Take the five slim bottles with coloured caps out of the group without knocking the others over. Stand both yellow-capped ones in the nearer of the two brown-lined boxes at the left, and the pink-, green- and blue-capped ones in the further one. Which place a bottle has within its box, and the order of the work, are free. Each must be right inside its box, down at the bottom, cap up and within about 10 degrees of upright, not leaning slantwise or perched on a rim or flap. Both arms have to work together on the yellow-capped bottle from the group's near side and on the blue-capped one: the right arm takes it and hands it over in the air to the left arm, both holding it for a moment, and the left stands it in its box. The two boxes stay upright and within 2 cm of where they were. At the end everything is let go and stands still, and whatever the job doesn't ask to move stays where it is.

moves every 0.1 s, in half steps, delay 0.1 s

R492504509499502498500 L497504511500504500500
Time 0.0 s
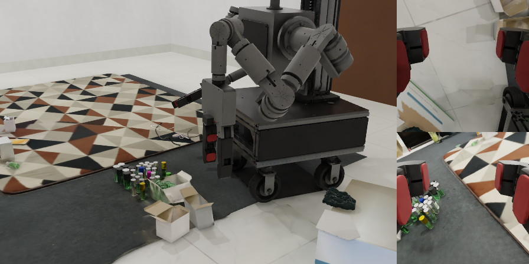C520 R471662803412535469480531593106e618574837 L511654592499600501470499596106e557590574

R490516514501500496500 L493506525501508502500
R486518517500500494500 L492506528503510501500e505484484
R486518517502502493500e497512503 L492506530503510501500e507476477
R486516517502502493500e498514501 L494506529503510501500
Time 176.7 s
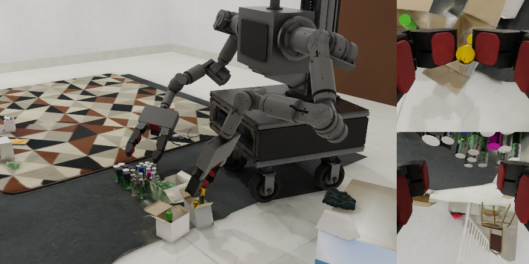C520 R431699722469550419595513472106e517624854 L495702635467590529562498578002e587602562

L502530499
L500524500e512530519
L500524500e515534522
L501528504
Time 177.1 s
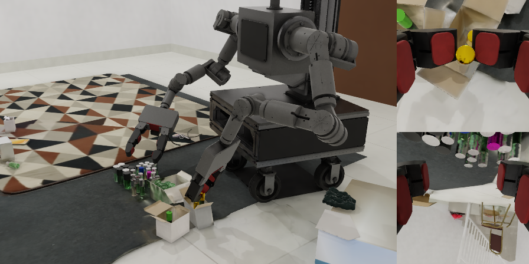C520 R431699722469550419595513472106e517624854 L495707635467590529563498578002e589608566

L503526501
L500504500500502500514
L500486500500502500508e505510509
L500482500500500500515e505512509
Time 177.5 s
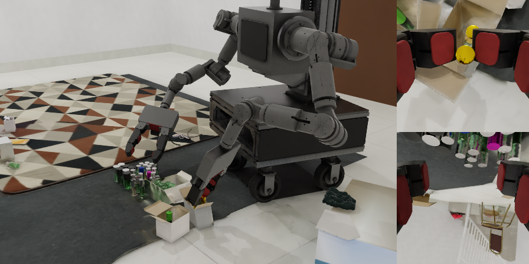C520 R431699722469550419595513472106e517624854 L495710635467590529563498577010e590611568

L502486499500500500514
L502484499500500500509
L500482500500500500512
L500480500500500500516
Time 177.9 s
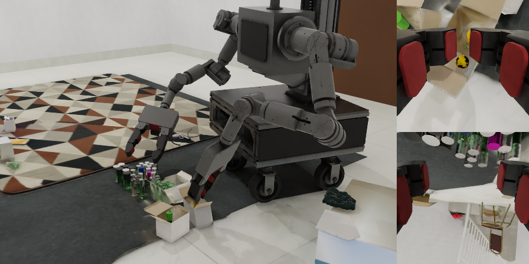C520 R431699722469550419595513472106e517624854 L495706636467590530564498577025e590611568

L500476500500500500522
L500466500500500500521
L500458500500500500539e491494499
L500450500500500500540e489492497
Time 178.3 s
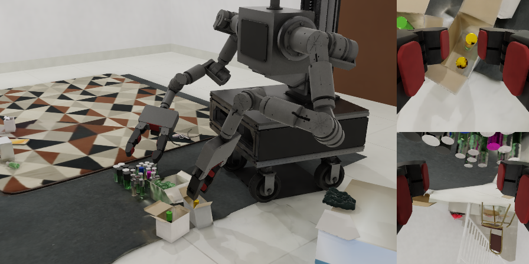C520 R431699722469550419595513472106e517624854 L495700635467590530564498577057e589609567

L501448496500500500540
L498466501500500500528
L496488495500498500512
Le502512508
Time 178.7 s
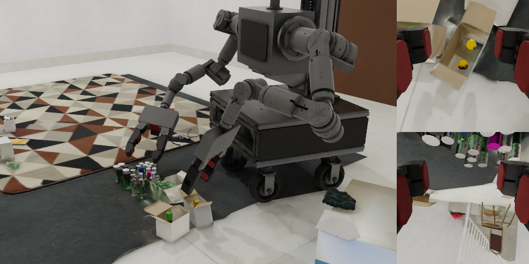C520 R431699722469550419595513472106e517624854 L495692635467590530564498577105e585600562

Le504522513
Le504524513
Le504524513
R501498502 L492500509499504503500
R501498502501500502500 L484498517495510506500
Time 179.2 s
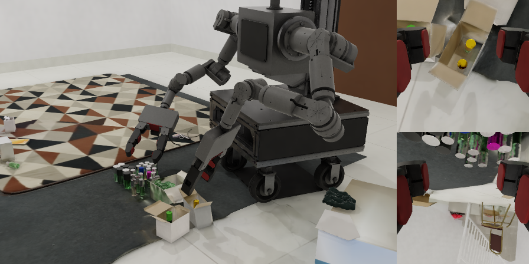C520 R431699722469550419595513472106e517624854 L495692635467590530563498577106e585600562

R501500502503500503500 L482498522496512508500e489534526
R501500502 L480496523496512508500e493542531
R501498504 L482500522495510506500
R501500504501502502500 L486498517497508505500
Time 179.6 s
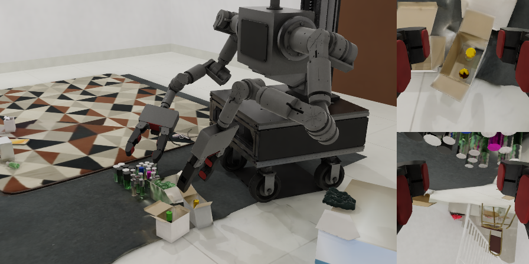C520 R431699723469551420595515472106e517624854 L491692640465589530569503572106e583605566

L486498515497508505500
R501500504503500503500 L483498518497510505500e492530528
R501498504 L479498521495512506500e492536534
L482498524496510508500
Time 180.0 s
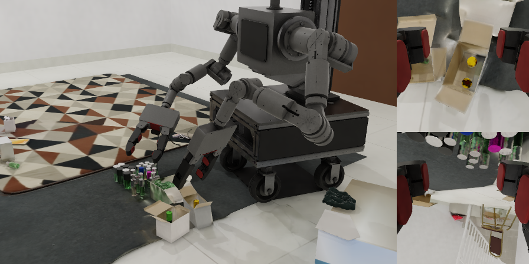C520 R431699723467551421595517472106e518624855 L487691643464588530574507567106e580608569

R501498504503500503500 L481498520496510508500
L486500515497508505500
L486500517497508503500e493522525
R501500502 L483496518495510506500e491526532
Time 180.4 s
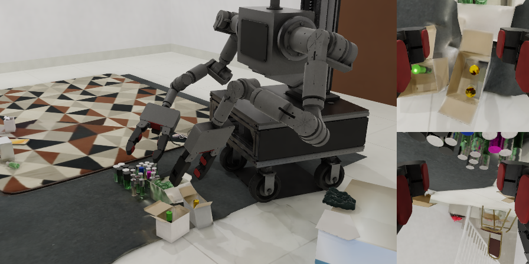C520 R432699724467552421594518472106e519624855 L484691647463588530578512562106e578612573

R501500502501502502500 L482496522496512508500
R501500502 L482498522496512508500
R500502506503500503500 L481498520495510506500
L486498515497508503500e494520527
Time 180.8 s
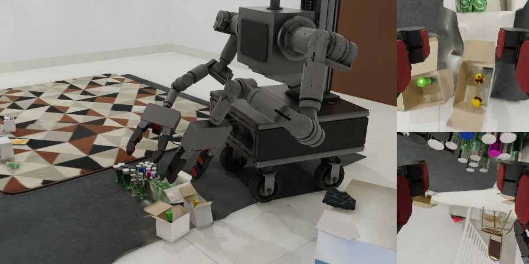C520 R432699725466553422594520472106e520624855 L481691651461587530582518555106e576615578

L484496515497508505500e497524530
R503502501 L483498520497508505500
L482498522496510508500
R500502500501500502500 L482498522496512508500
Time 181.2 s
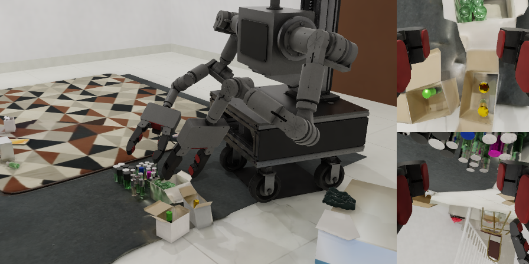C520 R432700725466553422594520472106e520624856 L477691655460586531584522549106e574618583

R500502500 L481498520495512506500e490516530
R501502502501500502500 L486498515497508505500e495520533
L486498517497506505500
R500502500503500501500 L486500521495508506500
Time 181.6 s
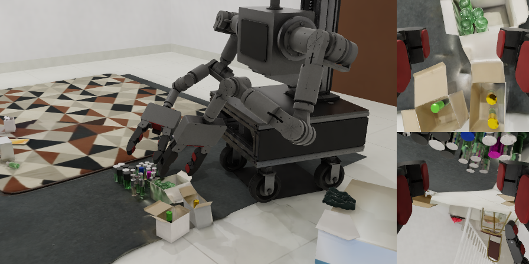C520 R432700725465553423594521472106e521624855 L474690659458585532587527542106e572620588

R500504500e510508493 L479496521494510506500
R500504500 L479496521495512506500e490512530
R500504500501500502500 L479496521496512508500e495516533
L486496517497508505500
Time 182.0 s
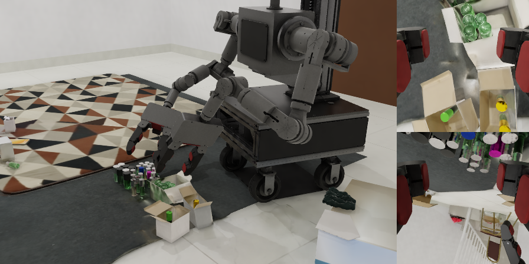C520 R432700725465553423594522472106e522625855 L469689663457584532588532535106e570621592

L488498516495506506500
L483498520495508506500e493510525
L481498520495510506500e492510530
L482496522496512508500
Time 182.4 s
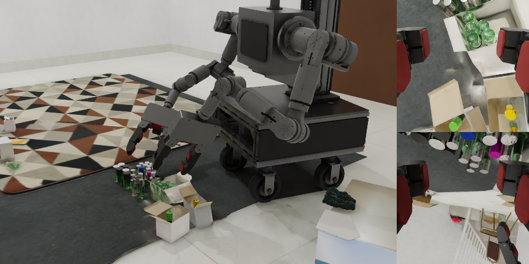C520 R432700725465553423593522472106e522625854 L466689667455584532589537528106e568622596

L482498522494512508500
L486498515495508506500
L486498515497506505500e497510530
L483498518495508506500e497512537
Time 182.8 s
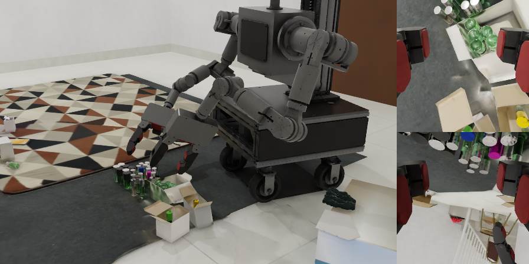C520 R432700725465553423593523472106e522625854 L463689671454583532589542521106e567623599

L480498523494510506500
L480498523494510506500
L481498520495510506500
L486498515497508505500e500508527
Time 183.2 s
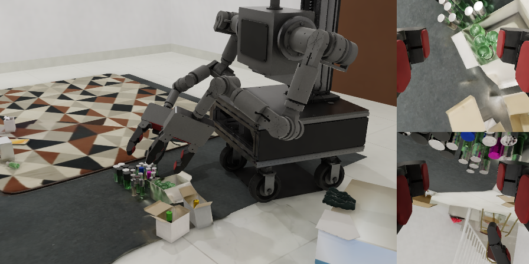C520 R432700725465553423593523473106e522625854 L460689675453582532588546513106e565624605

L486498515495508506500e504512532
L484498522495508506500
L482500522496510508500
L481500520494510508500
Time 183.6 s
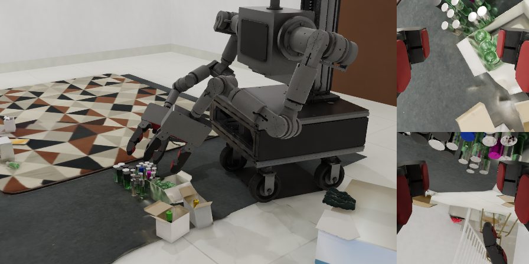C520 R432700725465553423593523473106e522625854 L456689678451581532587550506106e564625609

L479498521494510506500e494502529
L484498515495508506500e497504530
L486498517497508505500
L483500520495508506500
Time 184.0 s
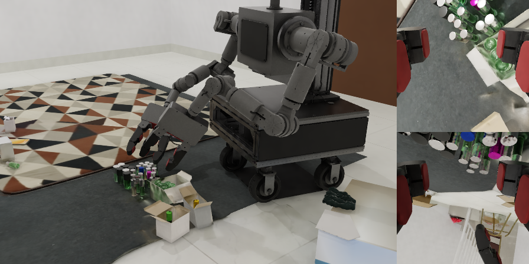C520 R432700725465553423593523473106e522625854 L452688683449580533584554499106e563625613

L482500522494510506500
L480498523494510508500
L479498521494510508500e494500521
L486500515495508506500e496502520
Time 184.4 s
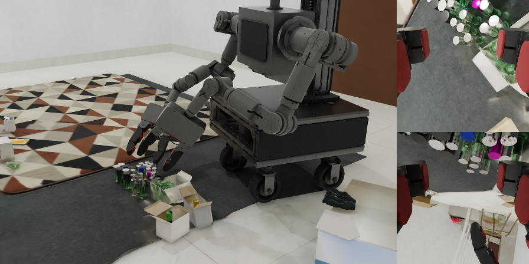C520 R432700725465553423593523473106e522625854 L449688687448579533581557490106e561624615

L486500517497506503500
L483502520495508506500
L481500520494510508500
L481500520494510506500
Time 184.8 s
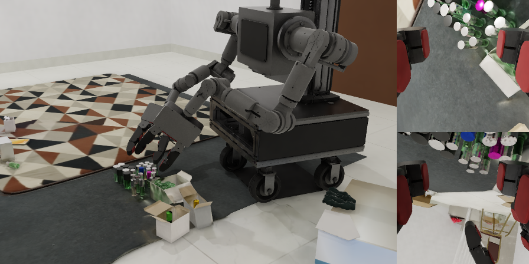C520 R432700725465553423593523473106e522625854 L446689690447578533578560484106e559623618

L482502522494510506500
L484500517495508506500e497500518
L484502515495506506500e498500520
L483504520495508506500
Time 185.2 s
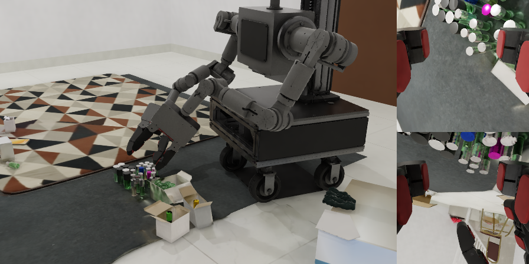C520 R432700725465553423593523473106e522625854 L442689694446577534574563476106e557622621

L481504520494510506500
L481502520494510506500
L479504521494508508500
L486502517495506506500
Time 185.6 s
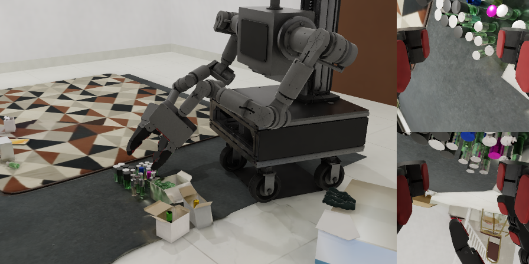C520 R432700725465553423593523473106e522625854 L438690698445576534570564469106e555620623

L486504517495506506500
L484508517495506506500
L483508518495506506500
L484506517497506503500
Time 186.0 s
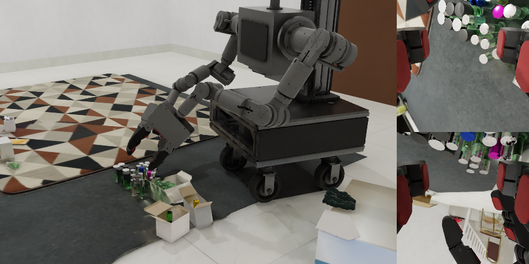C520 R432700725465553423593523473106e522625854 L435691702443575534566566464106e554619625

L486504517497506503500
L491502511e501500518
L492504509e504502520
L492508509500502500500
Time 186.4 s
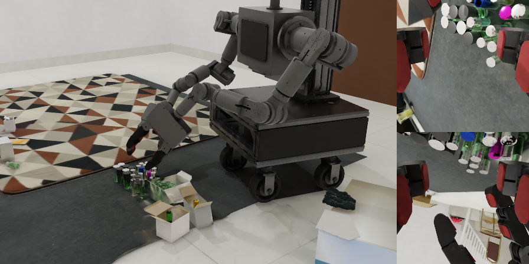C520 R432700725465553423593523473106e522625854 L432692705443574534563567461106e553618628

L492510509
L492508509499502503500
L492506509
L494506506
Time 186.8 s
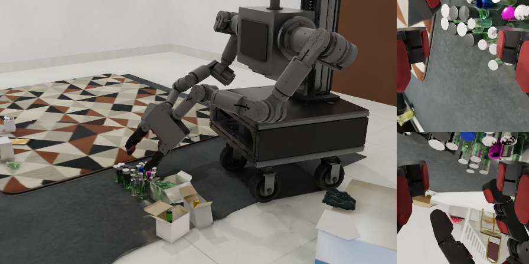C520 R432700725465553423593523473106e522625854 L431694706443574534562567460106e552618630

L495506506
L497504503
L497504503
L497504503
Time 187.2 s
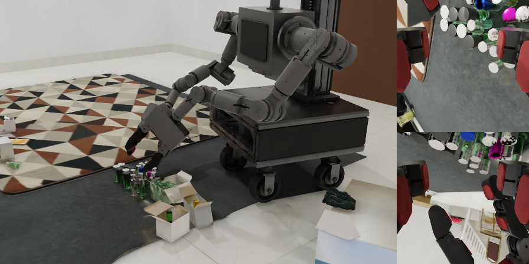C520 R432700725465553423593523473106e522625854 L430695708443574534562567459106e552617632

L497504505
L497504503
L497504503
L497504503
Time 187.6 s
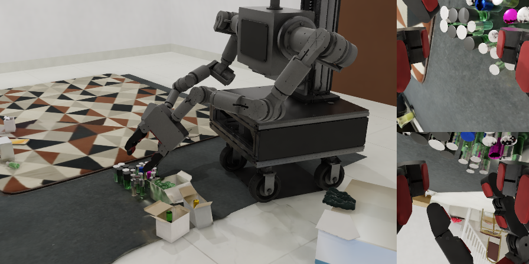C520 R432700725465553423593523473106e522625854 L430696709443574535562567459106e551617632

L497504503
L497502503
L497502503
L497502503
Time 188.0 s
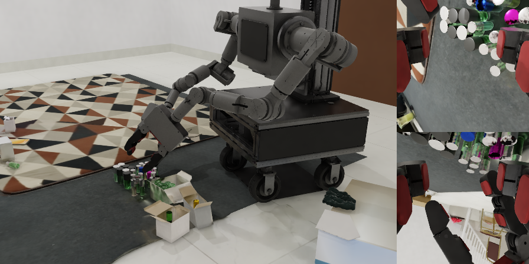C520 R432700725465553423593523473106e522625854 L429697709443574535562567459106e551616633

L497504503
L498504501
L498504501
L497502503
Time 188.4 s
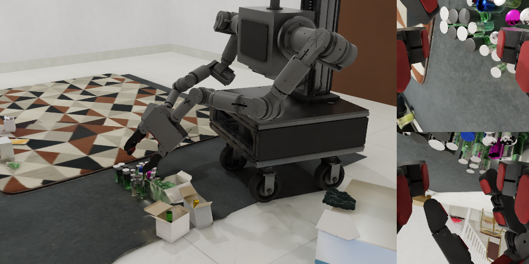C520 R432700725465553423593523473106e522625854 L429698710443574535562567459106e551616634

L497502503
hold
hold
hold
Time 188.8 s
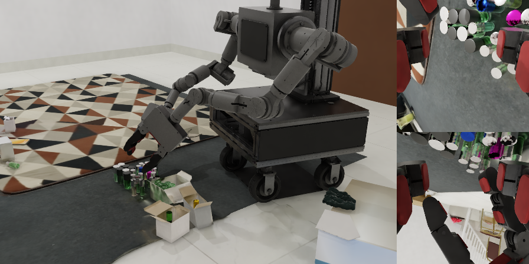C520 R432700725465553423593523473106e522625854 L428698710443574535562567459106e550615634

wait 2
R499504496 L500504500
R496508495 L500506500
R497508497 L498504501
R497506497 L498504501
R497508497 L500504500
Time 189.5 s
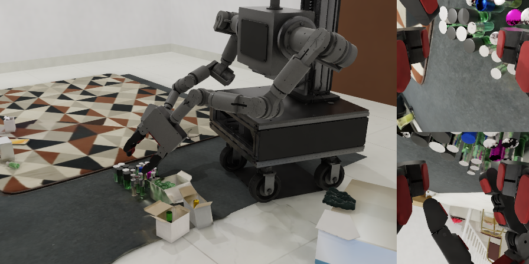C520 R431702724464553423593523472106e522626854 L428699710443574534562567459106e550615635

R497506497 L499502498
R497506497 L499504498
R497506497
R497504497 L500502500498498501500
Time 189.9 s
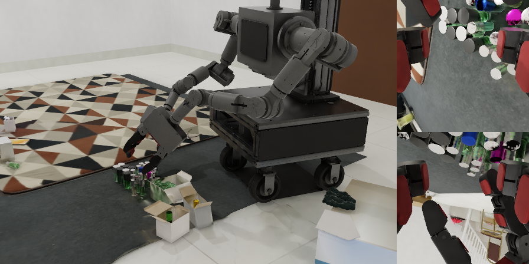C520 R431703724464553423593522472106e521626853 L428699710443574535562567459106e550615635

R497504497 L498502501
R497504499
R497504499 L500504500
R499502496
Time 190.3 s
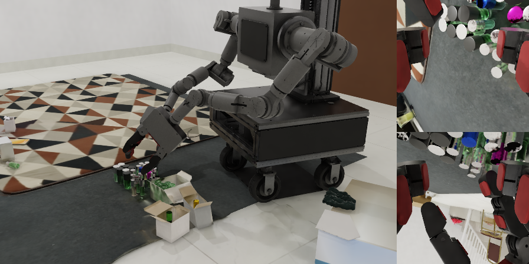C520 R430704723464553423593522472106e520626852 L427700710442574533562567459106e550615635

R499502496502498499500
R497504499 L500502500
R497504499 L498504501
R499504498 L498504501
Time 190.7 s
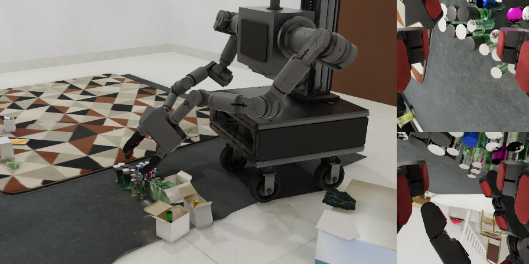C520 R430704723465554423594523473106e519626851 L427700709442574533562567459106e550615636

R497504499
R497504499 L500502500
R497504499
hold
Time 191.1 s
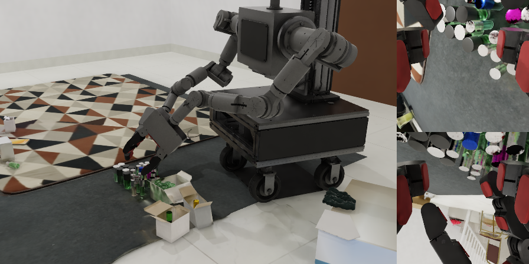C520 R429705722465554423594522473106e519626851 L427701710442574533562567459106e550615636

hold
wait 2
R499502498 L500504500
L500506500
R501502497 L500506500
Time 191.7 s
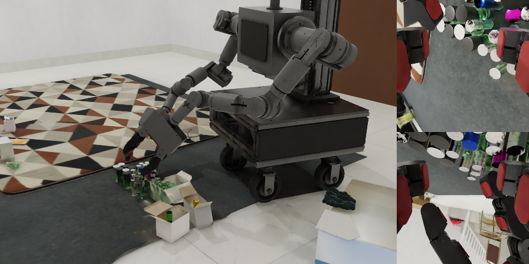C520 R429706722465554423594522473106e518626850 L427701709442574533562567459106e550615636

R499502498 L500504500
R499504498 L500504500
R499504498 L500504500
R499504496 L500504500
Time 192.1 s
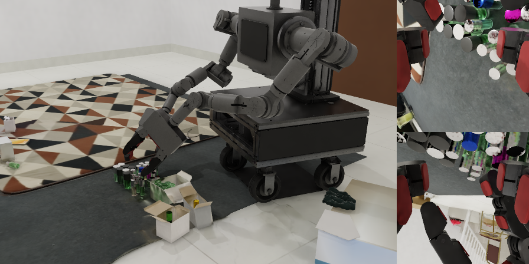C520 R429706722465554423594522473106e518626850 L427702709442574533562567459106e550615636

R499504496 L501506502
R501502497 L501504502
R499502498 L500504500
R499504498 L500504500
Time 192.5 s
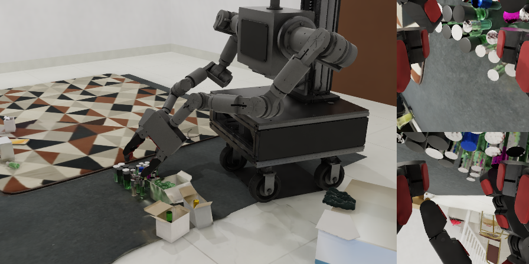C520 R429707721465554423594522473106e518626849 L427703710442574533562567459106e550615636

R499504498 L500504500
R501504496 L500504500
L501504502
hold
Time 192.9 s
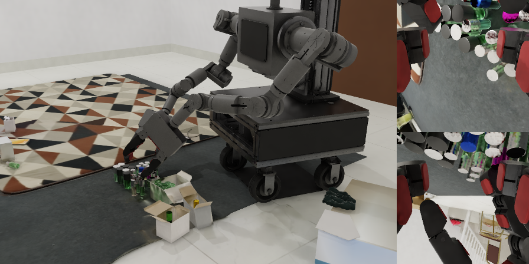C520 R429707721465554423594522473106e518627849 L427704709442574533562567459106e551615636

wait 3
R498500501 L502502499
L502504499
L503504501
R497500499 L503500503
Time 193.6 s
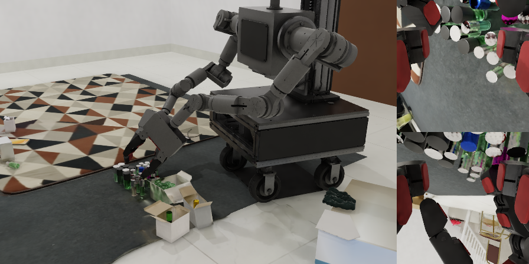C520 R429707721465554423594522473106e518627849 L428704710442574533562567459106e551616637

L503500503
L503502503
hold
hold
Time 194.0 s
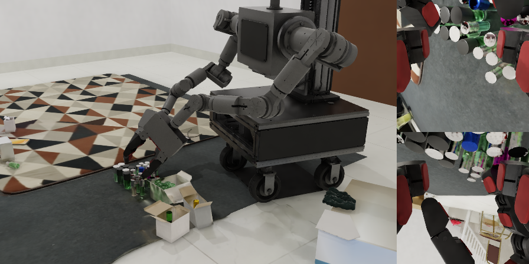C520 R429707721465554423594523473106e518627848 L428705710442574533562567459106e551616637

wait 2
R499500498
R499500496 L503500501
R499498496 L501500504
R497498497 L501500504
hold
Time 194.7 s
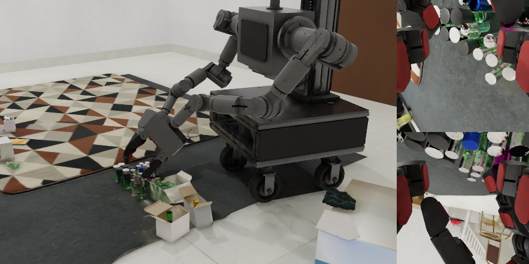C520 R428707720465554423594523473106e517627848 L428705711442574533562567459106e551616637

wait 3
R499500498 L501500502
L501500504
R499502498
R499502496 L503500503
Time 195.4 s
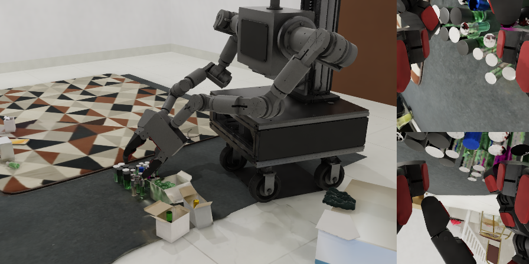C520 R428707720465554423594523473106e517627848 L428705710442574533562567458106e551616637

hold
hold
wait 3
R500498500 L501498502
R499496498 L501494504
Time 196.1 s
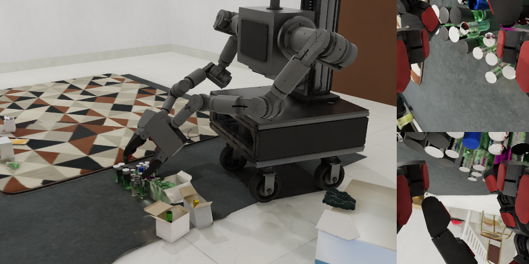C520 R428707719465554423594522473106e517627847 L428705710442574533561567458106e551616637

R499494498 L501492504
R498492501 L501492504
R498492501 L501492502
R496492501 L499490503
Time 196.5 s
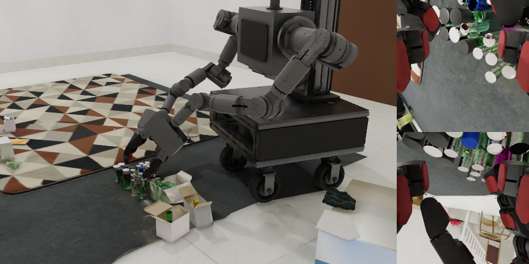C520 R428707719466554423594522474106e517627848 L429704710442575532562566458106e551616637

R498496501 L499494504
L499496503
hold
hold
